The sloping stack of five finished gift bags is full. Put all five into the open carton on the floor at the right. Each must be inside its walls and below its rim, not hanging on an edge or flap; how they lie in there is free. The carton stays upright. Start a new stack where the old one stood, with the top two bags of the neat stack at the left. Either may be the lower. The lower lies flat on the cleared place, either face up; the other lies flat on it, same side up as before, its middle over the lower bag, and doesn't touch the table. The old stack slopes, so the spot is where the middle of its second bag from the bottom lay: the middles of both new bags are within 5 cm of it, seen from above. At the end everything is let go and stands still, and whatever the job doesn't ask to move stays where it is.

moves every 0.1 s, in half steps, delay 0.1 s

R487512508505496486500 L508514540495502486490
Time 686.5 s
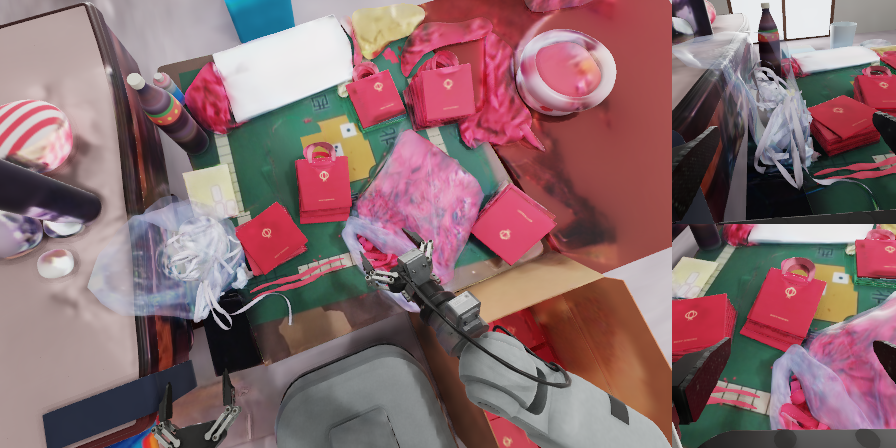C578 R521656276460557571587502548101e631615174 L435652212480525595598497522100e465599059

R473522517511490475500 L516526579490502470490
R462526522513488472500e479516586 L524516607493504465482
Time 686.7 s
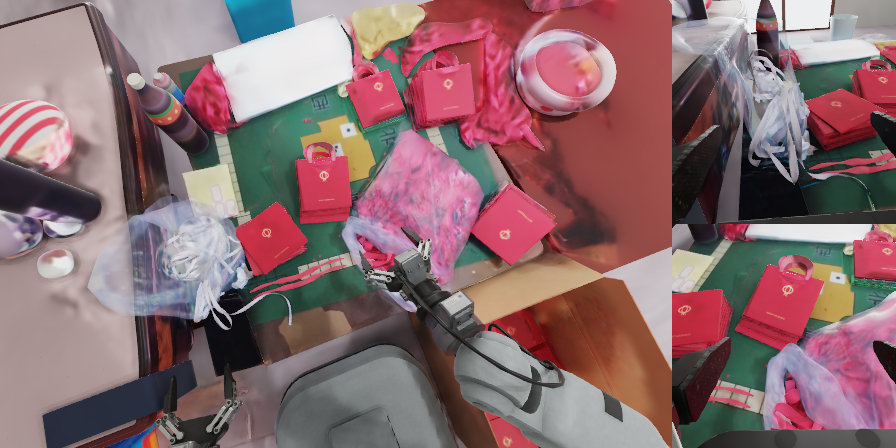C578 R520657277462558572586495550101e630617177 L435656216482530593597491522095e464604061

R463528523513488472500e478512591 L522514608495504466488e449614579
R462528522512486469500 L521518607492502467482e450610592
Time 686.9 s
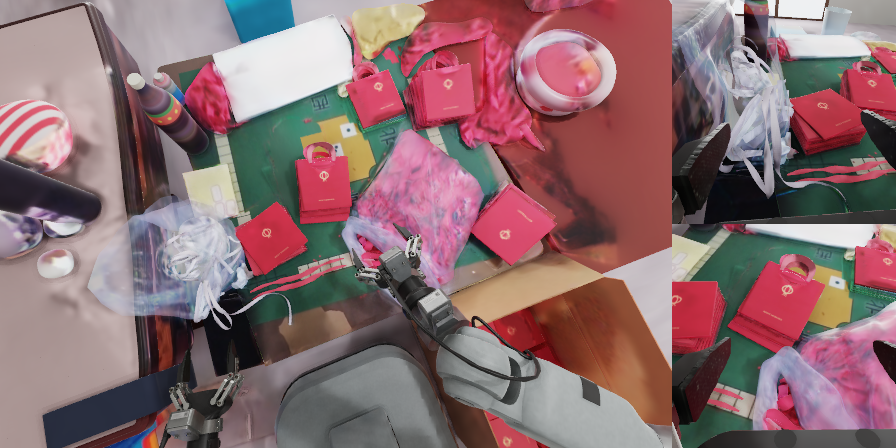C578 R515660280466559573582481554101e627620187 L438659229488537592595476522082e460618070

R463528520512488469500 L524524607489504467487
R460528520513488472500e471488610 L525522608492502467482
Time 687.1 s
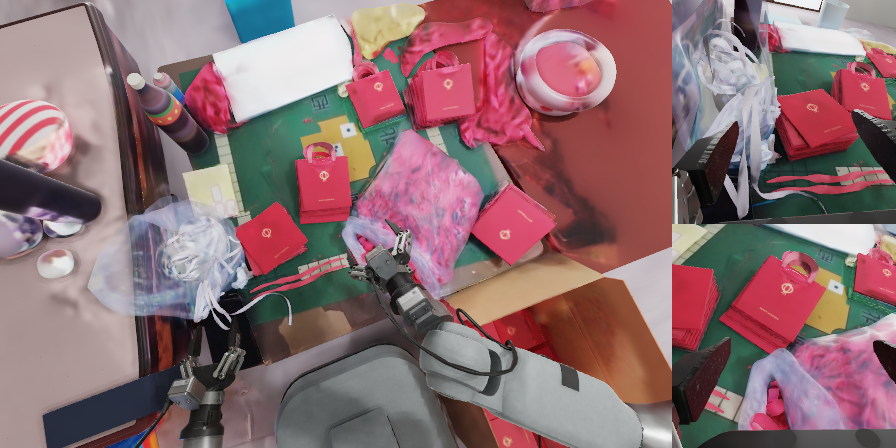C578 R513663282468559574579472555101e624621193 L440661236492541591592468522075e457626077

R463528523514488471500 L524524609492498467488e478588621
R467528525514488468500 L530526608489496467483e478576625
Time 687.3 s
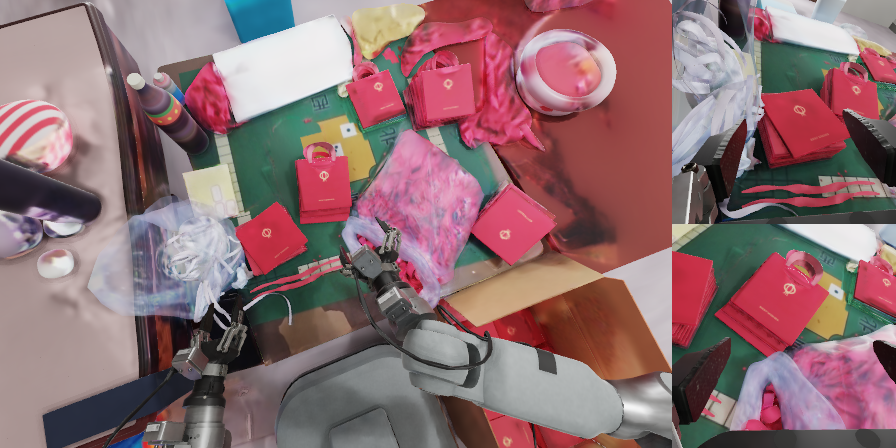C578 R510666284471559576573462557101e621620203 L443664246498545589588458524065e456636089

R463528523514486468500e452452633 L535526608488498469488
R465526527516484467500 L540526608489496467483
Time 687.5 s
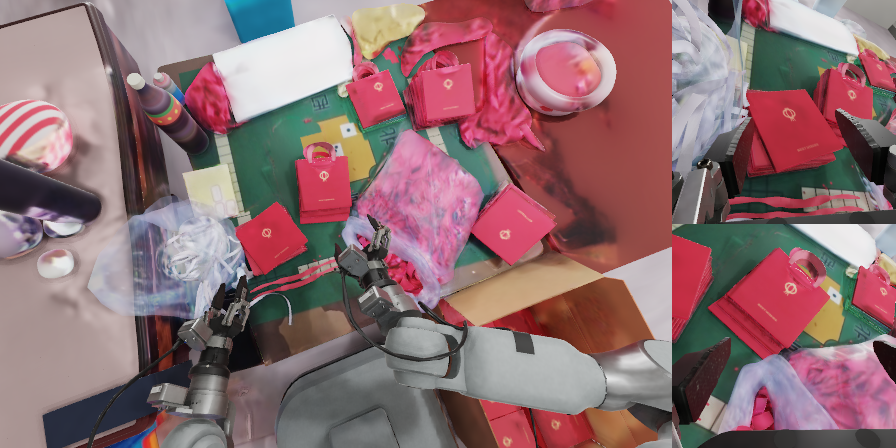C578 R506669285475559577566453558101e617616215 L446667256502549587582449527055e455643101

R468528526515486469500 L539528606488494469489e514542629
R469532522512486469500e427450603 L543528604487492471484e505530625
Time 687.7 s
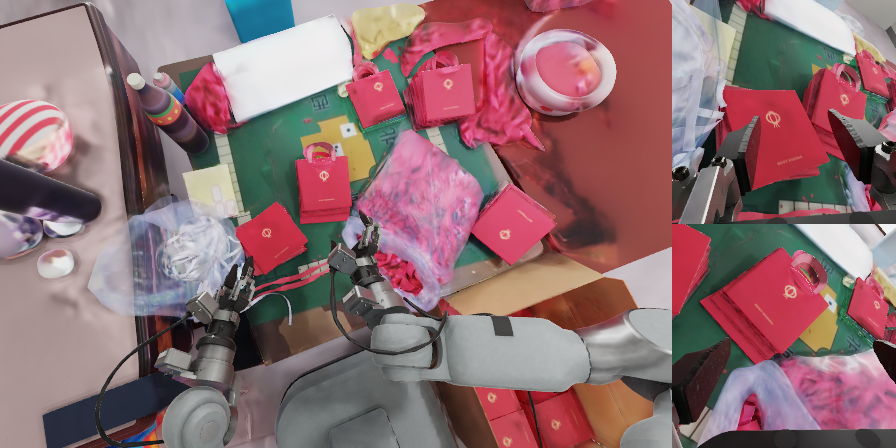C578 R502672288478557579556441558101e610610229 L451671269507553584573439532043e458649117

R471530526514486468500e422444596 L546528603486492472489
R474530528514486468500 L553528603486492472485
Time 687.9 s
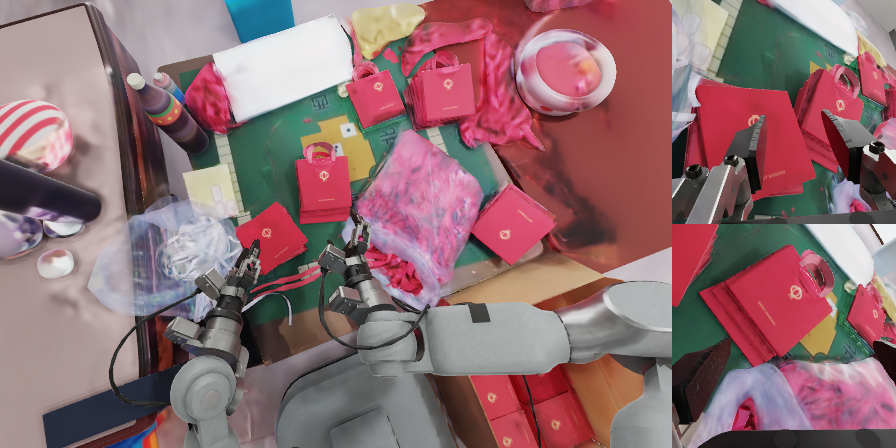C578 R500675289480556580549435558101e604607236 L453673276509556582567436537037e459651126

R477534528514484468500 L551530602486490472490e497504619
R483538527512484469500 L551530599483490473486e460496612
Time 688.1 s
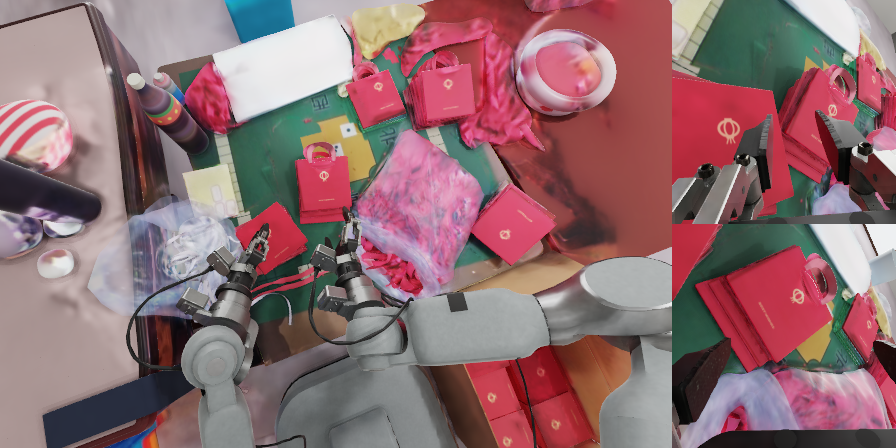C578 R497678292482555581538428558101e597603244 L459676287512559580559431542028e462652138

R485540527512484469500 L549534598483492475490
R488544526512484469500e411458547 L547532599485490477487
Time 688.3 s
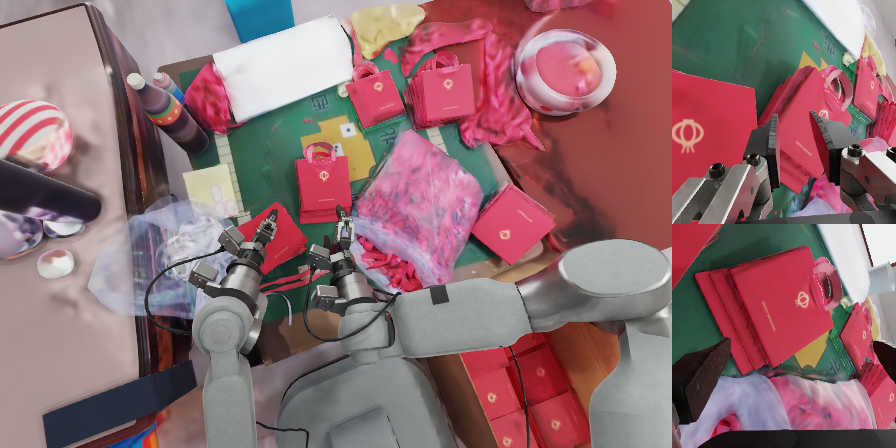C578 R495682294483554582527422557101e589599250 L464678296515562577550428549020e459652149

R490544527512484469500e408460541 L549536595483488475492e454470610
R493544530512484469500 L543540591485488477493e450464605
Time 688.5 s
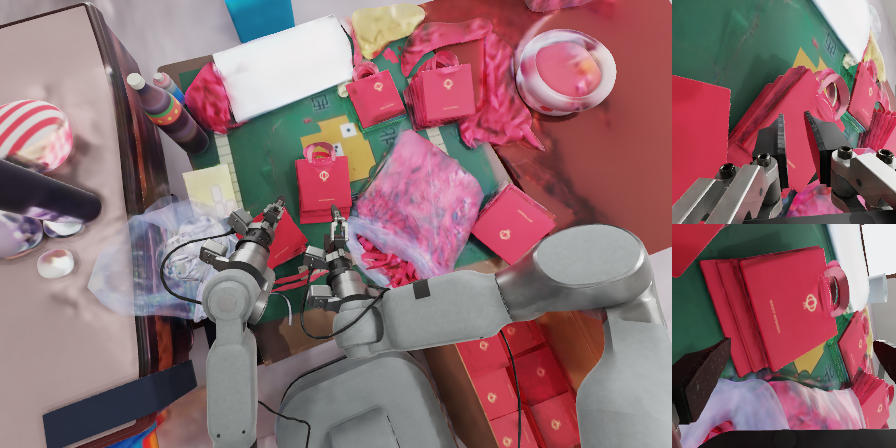C578 R494687295484553583516418555101e580595254 L469681306518564574540426554012e455649160

R493546527511484471500 L530546584487486481500
R495548524509488477500e423488513 L521556573487484483492
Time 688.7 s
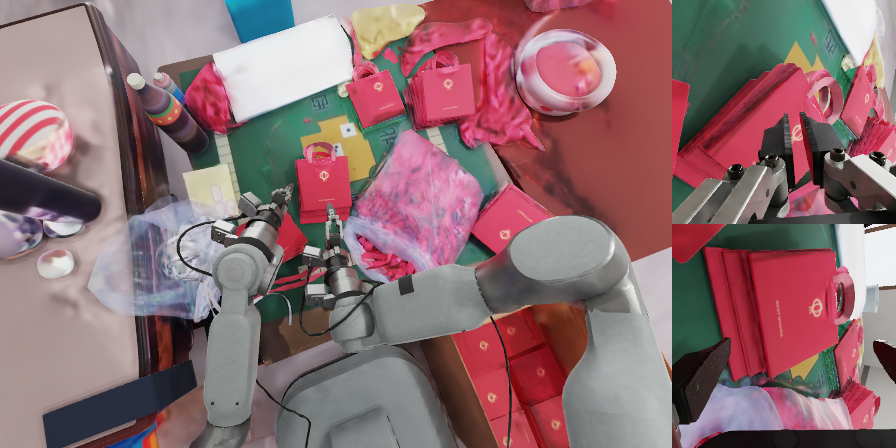C578 R493692298484551584504415552101e572593256 L472685315520566572530426560007e451646170

R496546522507490483500e427492508 L521556565489484485495e468456581
R499538519504494491500 L511548543493492492500e469464556
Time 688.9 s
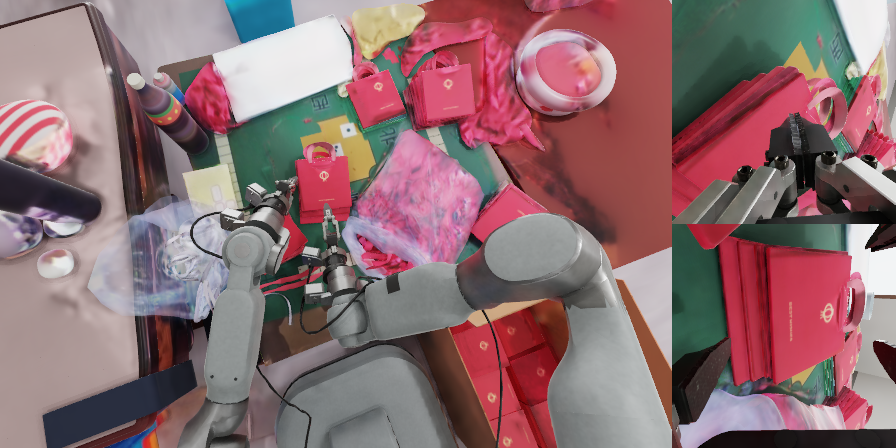C578 R492697299484550585496414550101e565592258 L475689322521567571521426564000e449642178

R501532516 L496544522
R498518506e473500500 L494528505
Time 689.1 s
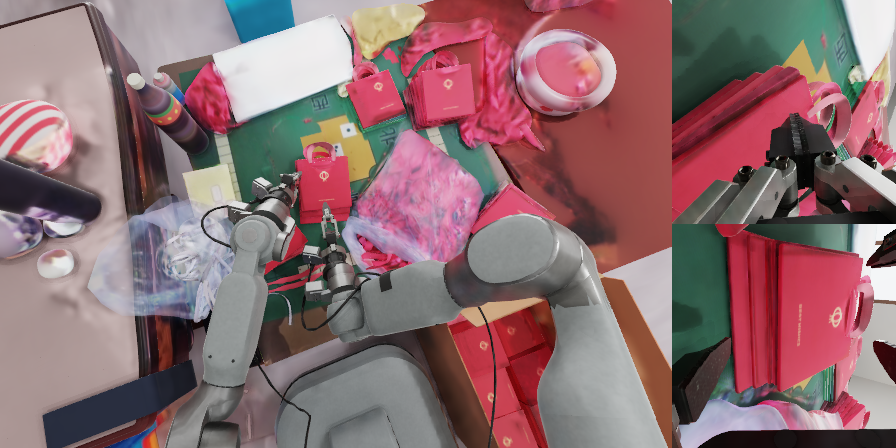C578 R492701302484550585493413549101e560592258 L476694327521568571518427565000e446639183

R498508499e479496502 L500512500
R499498502 L504500501
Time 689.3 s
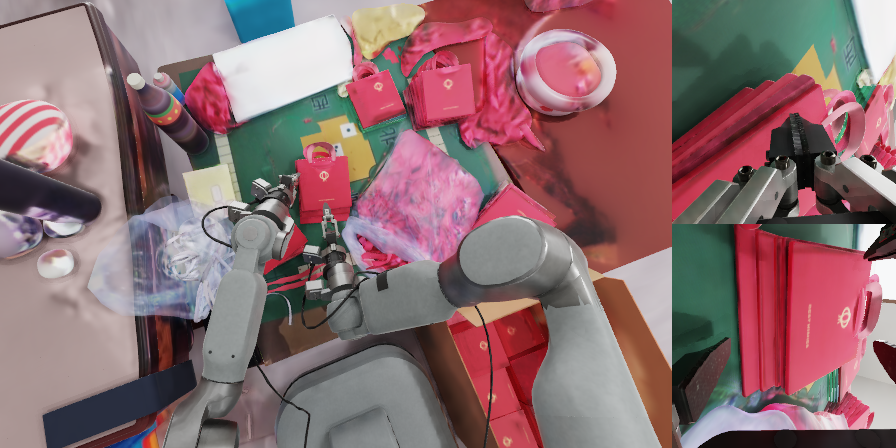C578 R492703301484550585492413550101e559592258 L475696327520568570518427566000e446639184

R499496504 L504500501
hold
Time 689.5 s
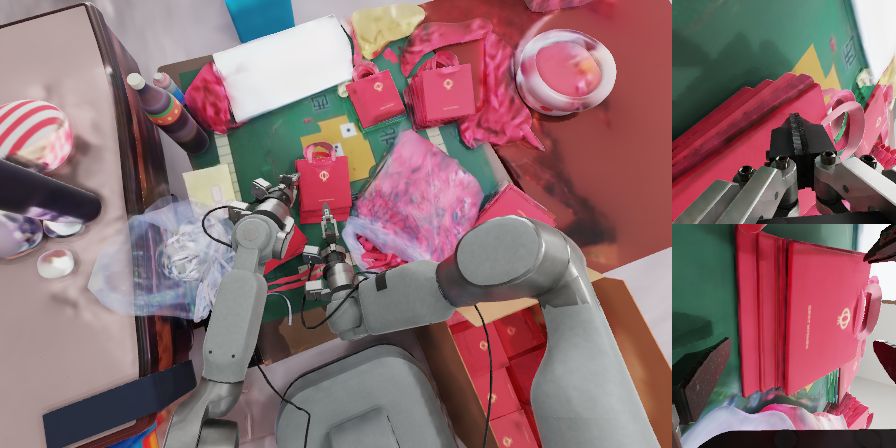C578 R492702301484550585492413549101e558592258 L475696327520568570518427566000e446639184

hold
hold
hold
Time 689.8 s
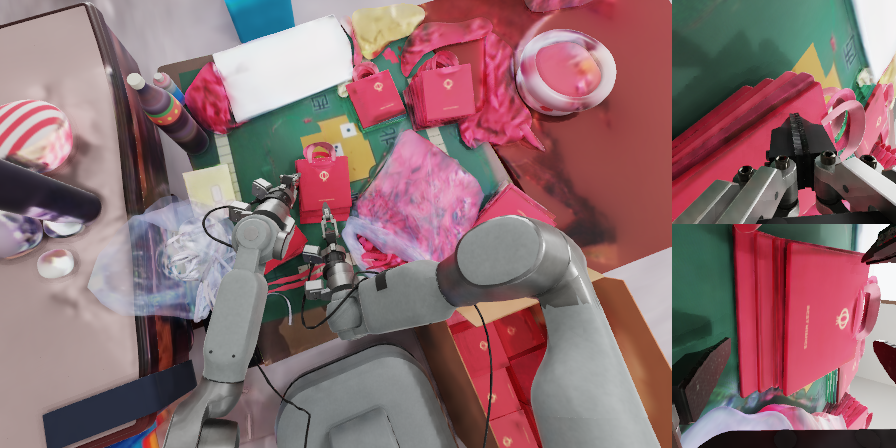C578 R492702301484550585492413549101e558592258 L476696327520568570518427566000e446639184

hold
L500502497
L499504492
Re468482504 L499510492
Re458476506 L496516495e466490502
